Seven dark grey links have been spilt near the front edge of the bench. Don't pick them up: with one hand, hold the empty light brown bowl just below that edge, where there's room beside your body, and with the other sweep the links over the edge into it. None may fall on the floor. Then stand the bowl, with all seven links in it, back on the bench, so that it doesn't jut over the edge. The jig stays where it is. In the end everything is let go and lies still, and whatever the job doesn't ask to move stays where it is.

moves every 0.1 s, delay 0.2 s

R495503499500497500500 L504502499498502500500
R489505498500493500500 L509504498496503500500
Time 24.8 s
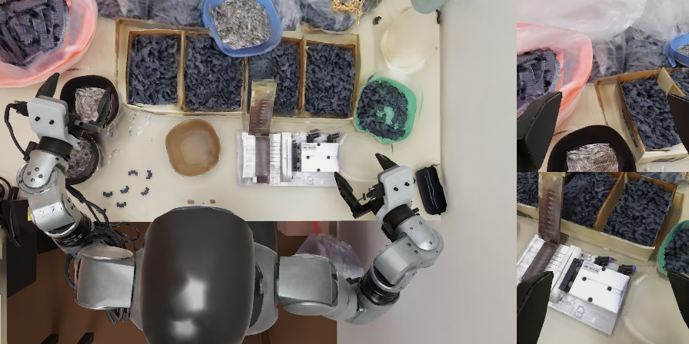C583 R565673260465558574592508538082e566669196 L446674294525527593597497475082e444687222

R478510495501485499490 L520510494489507501489
R469514493501480498490 L530513491485511501489
R455520490502471498483e489496480 L542522487478516501481
R445524488503464498488e492492480 L551528483472519501486
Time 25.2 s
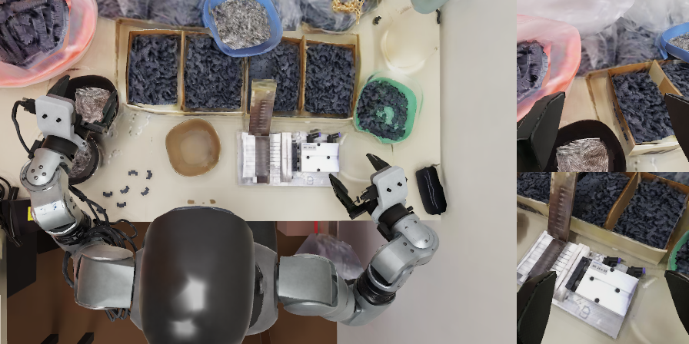C583 R560677258456557569587508549073e564670194 L451677293532536588595494468072e441685225

R435526486504459499482 L559530480468523500481e469470524
R434527487505458500487 L565528476467524498487
R436529485504458499482 L557529475470521497487
R438530483503459499487e514497515 L545530478476516498493e498489517
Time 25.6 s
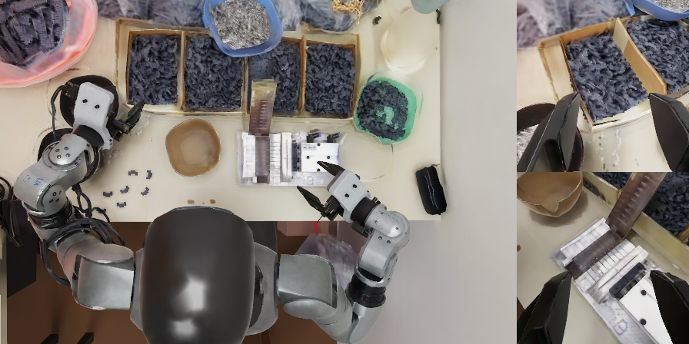C583 R540686254431557545557504582050e563669191 L468686289546562564586485452047e434679232

R447525484502465498487e518495519 L524525487487508500500e496494504
R455521485501471499492 L514518493494504499500
R466514490501480501493 L505509499
R476511491501486501500 L501502502
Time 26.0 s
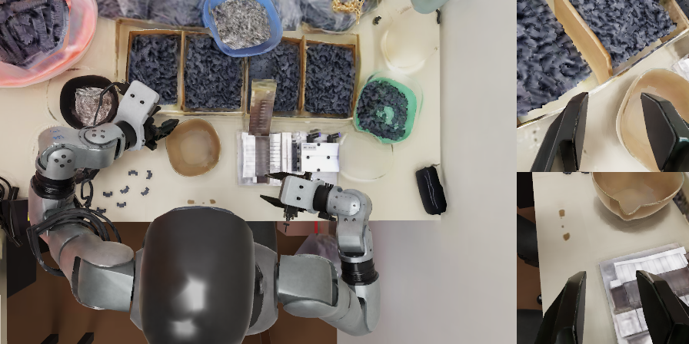C583 R521695248420558513517501599031e566669195 L480696283556572541578472444040e433675237

R487506494500492500500e507497508 L500498503e493493500
R494502497500496500500e507495505 L500497502e493493500
R496499498 L500496502
R495496499 L502496501
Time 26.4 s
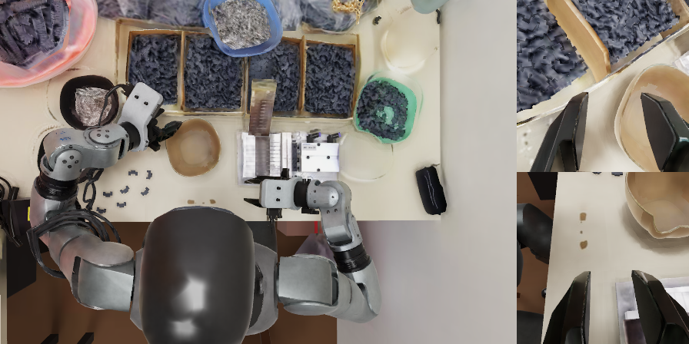C583 R517699246420560504505500600028e567670200 L480697283555573541578472444040e433675236

R496496499 L499497502
R497496499 L499497502
R497497499 L500498501
R498498499 L500498501
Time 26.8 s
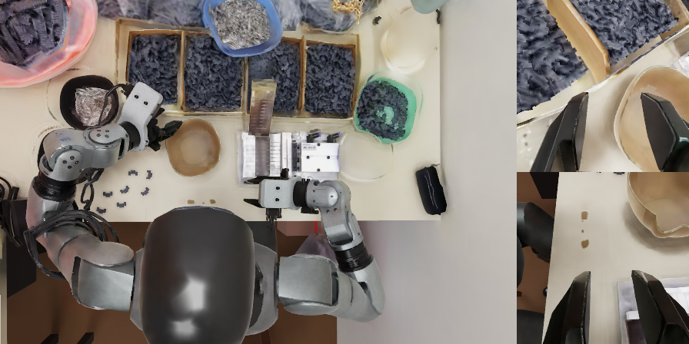C583 R516698246419559504505501600028e568669200 L480697283556572541578471444040e432675236

hold
hold
hold
hold
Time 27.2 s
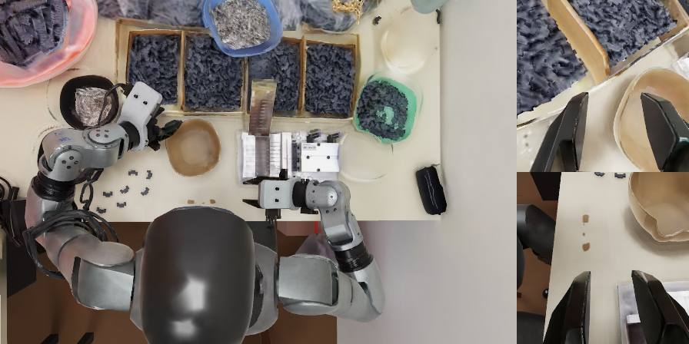C583 R516698246419558503504500600028e568669200 L480696283556572542578472444040e432675235

hold
L501504496500499501500
L502508493500498501500
L506519488500497500500
L509528485500496499500e502513475
L506526490501497500500e501509479
L505519495
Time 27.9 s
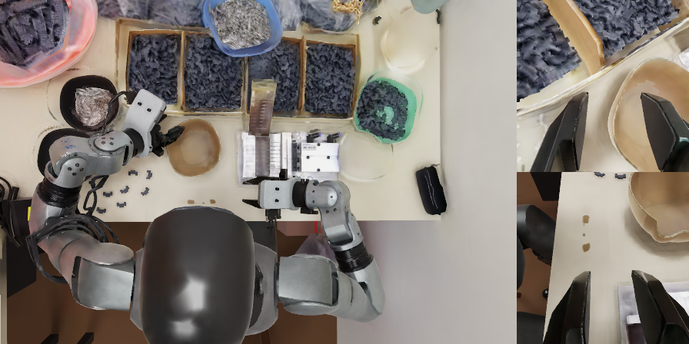C583 R516698246419558503504500600028e568669200 L482702279555572543580471447040e433677232

L503510500501500500460
L502506499500500500460
L501502499500500500475
L500502499500500500492
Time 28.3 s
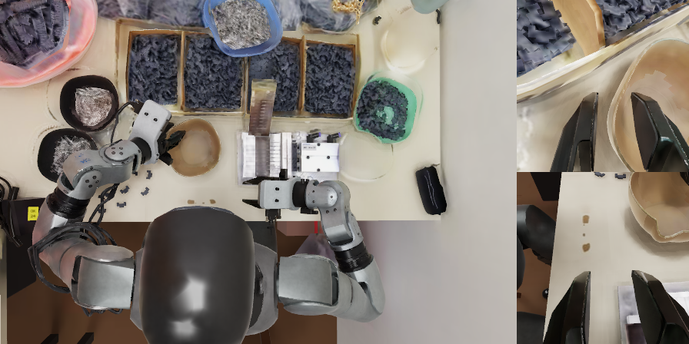C583 R516698246419558503504500600028e568669200 L483707278554571544580472447008e433679228

L500502498499500500492
L500502498499500500492
L500502498
L500502499
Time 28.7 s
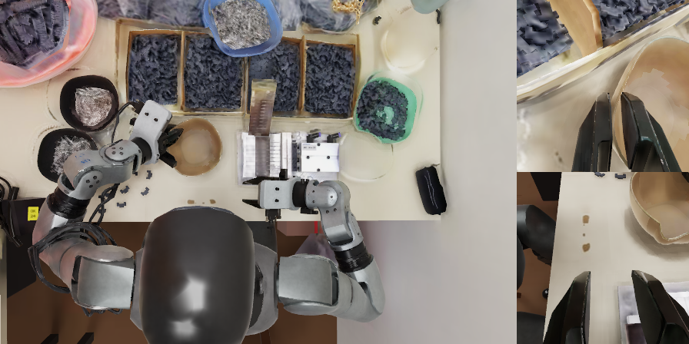C583 R516698246419558503504500600028e568669200 L484707279554571544580472447008e433679228

L500502499
L500502499
L500502499
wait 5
L499495498
L499488498
L496478494
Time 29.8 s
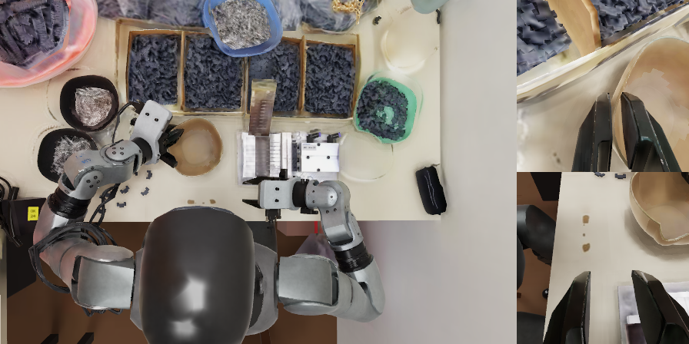C583 R516698246419558503504500600028e568669200 L484707278554571544580471448008e433679228

L495469491501499499492
Re506494502 L487472482502498498492
Re507493502 L481481472502497497492
L469488462503495498492e480481438
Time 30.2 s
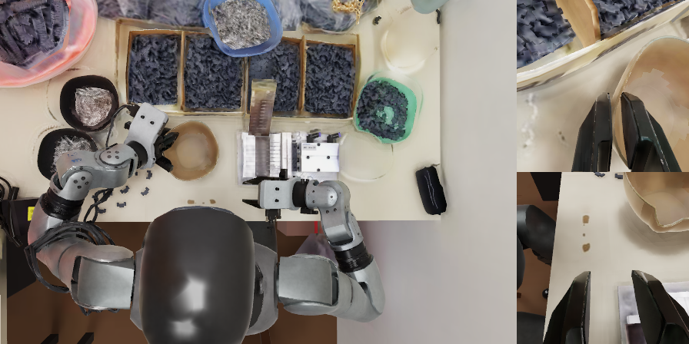C583 R516698246419558504505500600028e568669200 L480701274552574543582472449008e430676223

L462487458505494498492e490478422
L456486458508493500492
L453486460509493501492
R496501501 L451487460511495503492
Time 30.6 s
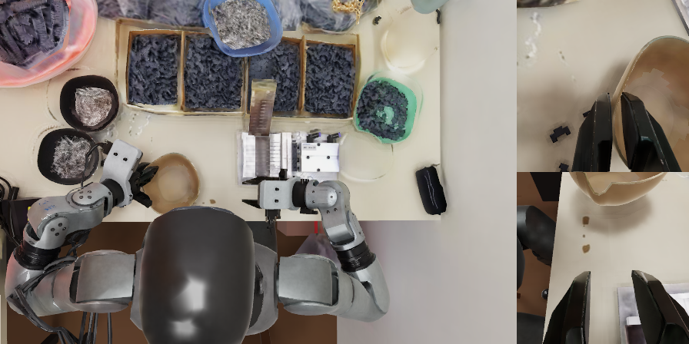C583 R515698246418558503504500600028e569668201 L468701254551574543585466459008e429665200

R492501500500499500500 L456483467515498501492
R484501500500498500500 L455487465513498502492
R479501500501497500500 L454495451505500503492
R469502500501495500500 L455497448503499502492
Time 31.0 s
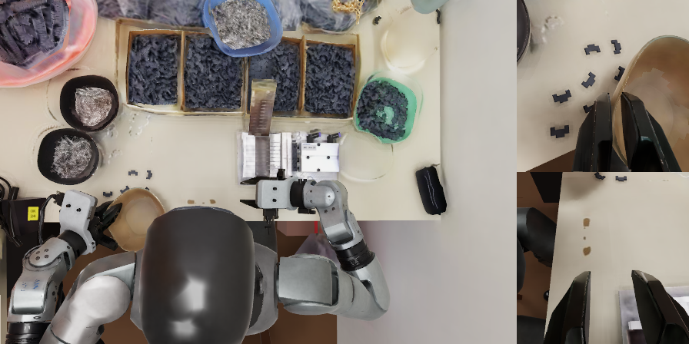C583 R513698246418557502504501600028e569669203 L451699237544571554589469468008e439644175

R462503499500494500500 L455498449502498502492
R456504498500494499500 L463503457500497502492
R454506496499494499500 L470508465499496502492
R454506496499494499500 L480522479498494502492
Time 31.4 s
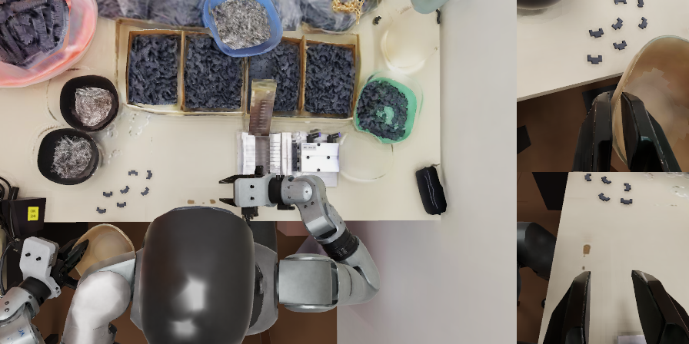C583 R500698246417555498497500600028e565675211 L437700219541570558591470471008e449642170

R454506496500493498500 L487534487497493502492
R457508497500494498500 L493549493495491502492
R458509497500494498500 L494558495493489502492
R466508498500496498500 L495557495492490501492
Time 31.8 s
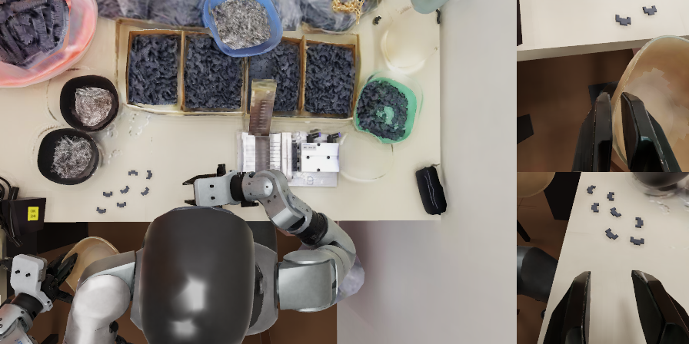C583 R482698245416554491489500599028e555681222 L432711215536572560593471479008e449651171

R473506500500497498500 L496553493492491501492
R482505501501498498500 L496538492494493501492e503524509
R485503502502498498500 L497525493496495502492
R492502502 L497511493497497502492
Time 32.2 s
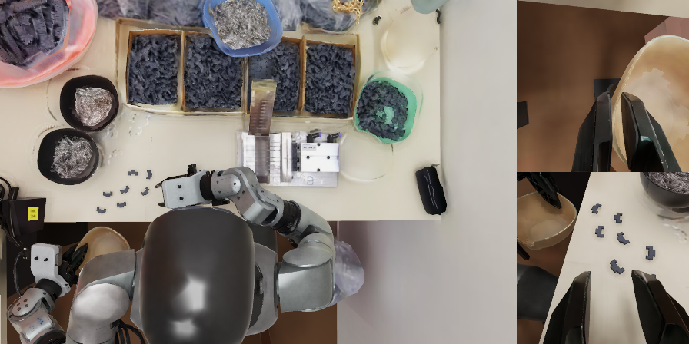C583 R472700244417554486484502599028e547684228 L431731216530575559595469492008e449662175

R496500502 L495503495
R499500502 L497499496
R499499503 L497498497
R499498503 L497498497
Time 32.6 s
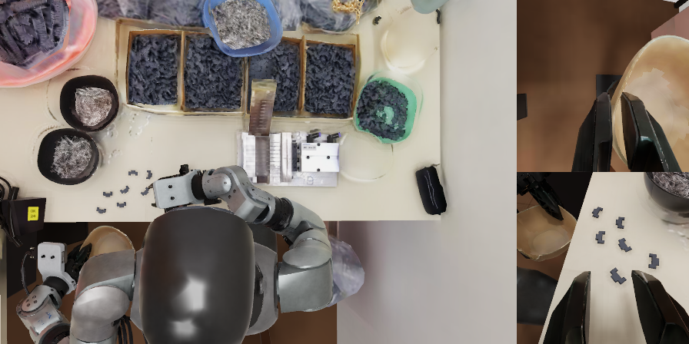C583 R470701244418555485484502599028e544684229 L431734215528577557595470495008e449665176

R499498503 L497498498
R499499502 L497498498
L498498498
L498498499
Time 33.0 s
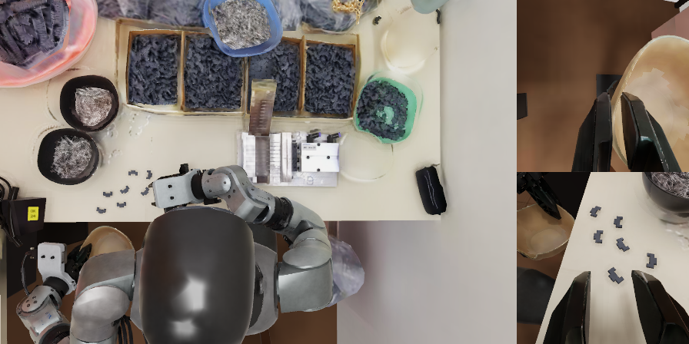C583 R470701244418556486484501599028e544684230 L431734215527577557595470495008e449665176

hold
hold
hold
hold
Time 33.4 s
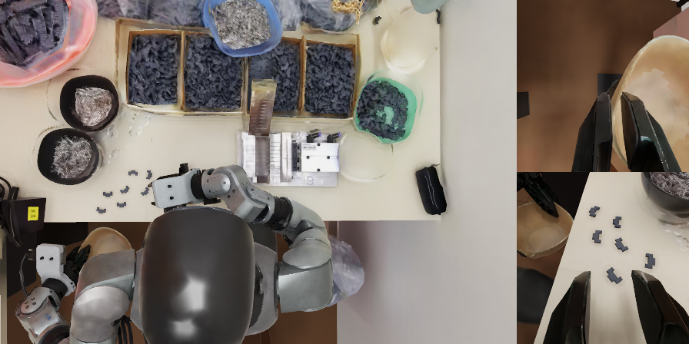C583 R470701244418556486484500599028e544684230 L431734214527578557596471495008e450665176

R496501499500497500481 L503499505
R493503499500494499481 L506499510500499500492
R485509496501485496490 L509500517500497500492
R479514494501478494500 L513500521500496500492
R475521492500476493500 L514500523500496500492
